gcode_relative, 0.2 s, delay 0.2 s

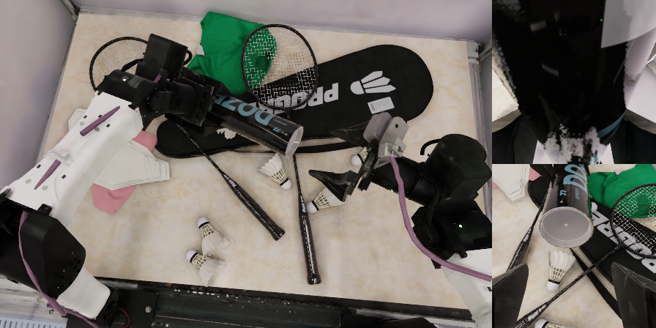R 334 -111 221, 41 88 -24, 90 -43 0, 83. L 436 101 138, 36 -40 -84, 84 -26 48, 62. Camera 154 23 771, 25 2 -97, 10 -99 0

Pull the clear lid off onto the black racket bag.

T1 G91 G1 X0.4 Y0.0 Z-0.3 A-0.1 B0.0 C-0.2 S82.2
T2 G91 G1 X0.1 Y-0.4 Z-0.3 A0.0 B0.0 C0.0 S21.0
